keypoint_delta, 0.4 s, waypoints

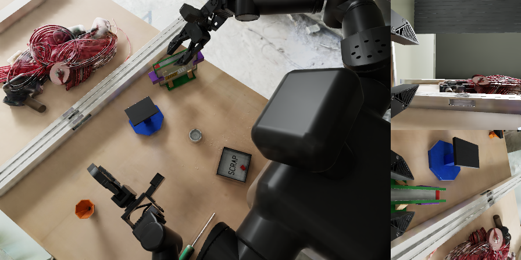R -82 823 514, -67 66 -35, -47 -1 88, 49. L -329 817 102, -76 -3 65, -3 100 1, 62. Camera 964, 0 96 27, 100 0 0

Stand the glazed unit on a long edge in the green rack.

R504486501504502496500502504 L500500500500504500500495500
